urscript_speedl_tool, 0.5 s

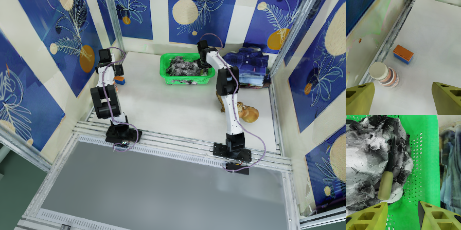R 218 853 1034, 18 81 56, 96 -26 6, 33. L -358 775 897, -14 69 71, 98 0 20, 64. Camera 981, 0 81 59, 100 0 0

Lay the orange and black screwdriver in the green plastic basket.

speedl(in_tool([0.036, 0.004, -0.027, 0.01, 0.11, 0.03]), a=5) # right
rq_move(164) # right
speedl(in_tool([0.000, 0.000, 0.000, 0.00, 0.00, 0.00]), a=5) # left
rq_move(76) # left
